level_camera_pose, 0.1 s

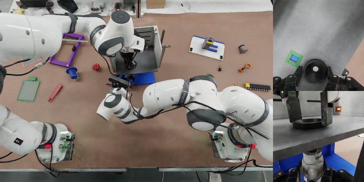R -47 830 441, 40 23 89, 91 0 -41, 38. L -49 734 439, 2 100 -1, 60 -2 -80, 52. Camera 935, -1 94 35, 100 1 0
R488708360540523589591500459038 L488684360502600499560498420052

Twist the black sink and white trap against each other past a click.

R488704360540524588591499459000 L487684359499600499561500421011
